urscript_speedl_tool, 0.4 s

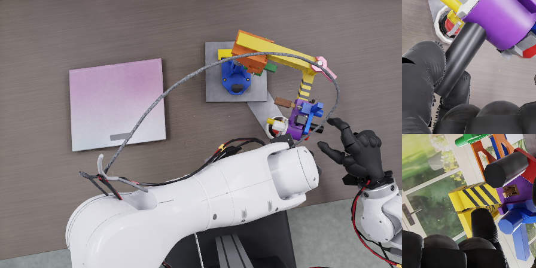R 288 962 81, -94 12 33, -27 35 -90, 41, tips 2 -115 199, 8 -171 195, -2 -123 118, 10 -123 107, 23 -120 99. L 181 952 31, -35 80 48, 83 51 -23, 13, tips -15 129 193, -17 151 191, -27 122 117, -12 121 111, 6 120 104. Camera 1167, 0 100 8, 100 0 0

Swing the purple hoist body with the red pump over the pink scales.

speedl(in_tool([0.013, 0.000, 0.034, 0.00, 0.00, 0.00]), a=5) # right
rq_move(137) # right
set_thumb([0.000, 0.000, 0.000]) # right
set_index([0.000, 0.000, 0.000]) # right
set_middle([0.000, 0.000, 0.000]) # right
set_ring([0.000, 0.000, 0.000]) # right
set_little([0.000, 0.000, 0.000]) # right
speedl(in_tool([0.000, 0.000, 0.000, 0.00, 0.00, 0.00]), a=5) # left
rq_move(255) # left
set_thumb([0.000, 0.000, 0.000]) # left
set_index([0.000, 0.000, 0.000]) # left
set_middle([0.000, 0.000, 0.000]) # left
set_ring([0.000, 0.000, 0.000]) # left
set_little([0.000, 0.000, 0.000]) # left
